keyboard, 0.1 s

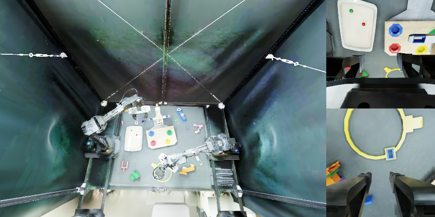R 59 1113 80, -4 100 -4, -74 0 67, 24. L -143 968 378, 3 97 -24, 98 2 18, 53. Camera 1240, 2 90 44, 100 -2 0

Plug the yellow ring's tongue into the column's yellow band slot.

R> d1 f10 s9 q1
